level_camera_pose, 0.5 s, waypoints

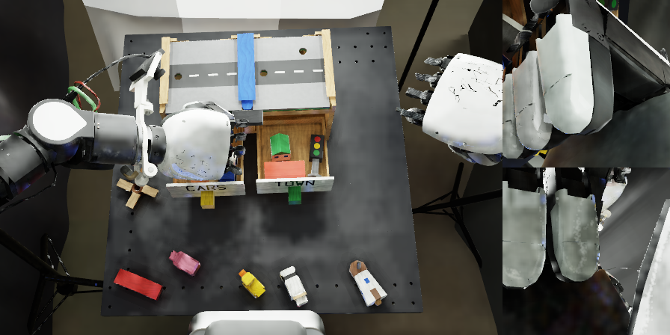R 202 632 284, -31 95 -11, 85 22 -49, 28, tips 39 99 68, 41 45 73, 22 74 4, 36 74 -10, 49 73 -28. L -109 750 323, -1 97 25, 100 1 2, 32, tips 25 -100 84, 23 -41 86, 23 -73 23, 39 -70 12, 57 -68 2. Camera 839, -4 94 35, 100 5 0
R551658321469595489585522451028t500500500i500500500m500500500r500500500l500500500 L473687331499597525600501502032t500500500i500500500m500500500r500500500l500500500

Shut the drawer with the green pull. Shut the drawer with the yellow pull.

R536665315476597502592524469017t500497499i500502499 L474678319503591541600497500013t500504499i500497499
